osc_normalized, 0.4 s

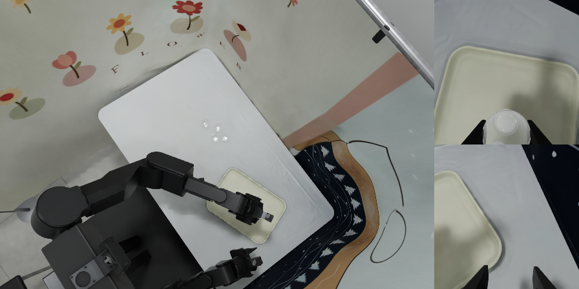R 395 -285 90, 75 -18 -64, -26 -96 -3, 35. L 492 -169 108, 29 -48 -83, -86 -51 -1, 32. Camera 389 -47 1421, 10 14 -99, 81 -59 0

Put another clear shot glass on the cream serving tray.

[0.000, 0.000, 0.000, 0.000, 0.000, 0.000, 0.28, 0.000, -0.132, -0.280, 0.004, 0.007, -0.054, 0.48]
